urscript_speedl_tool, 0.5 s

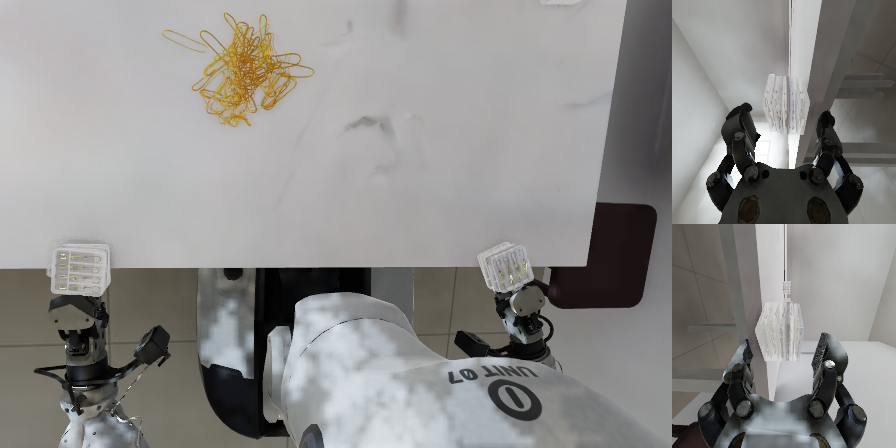R 467 715 -258, -36 4 93, -1 -100 3, 86. L -249 717 -221, 5 1 100, -1 100 -1, 86. Camera 745, 19 96 -18, 98 -20 0

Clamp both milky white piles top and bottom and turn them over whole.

speedl(in_tool([0.000, -0.002, 0.018, 0.00, 0.01, 0.00]), a=5) # right
rq_move(171) # right
speedl(in_tool([-0.002, 0.001, 0.016, 0.01, -0.01, -0.01]), a=5) # left
rq_move(171) # left
